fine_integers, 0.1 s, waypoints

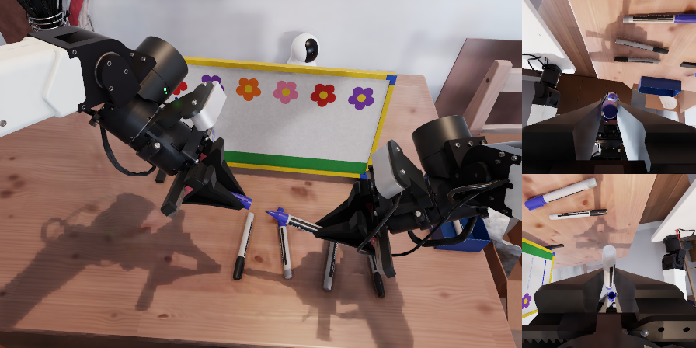R 269 -92 164, 0 84 -54, -98 9 15, 12. L 282 27 206, -17 -73 -66, 98 -8 -16, 15. Camera 2 -11 586, 65 1 -76, 5 -100 3
26941,-9172,16387,-14901,17796,9732,1235,28151,2663,20594,17941,17711,-9622,1539

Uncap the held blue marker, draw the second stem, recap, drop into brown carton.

26461,-9106,16653,-14869,17713,10075,0,28159,2633,20245,17945,17887,-9573,0
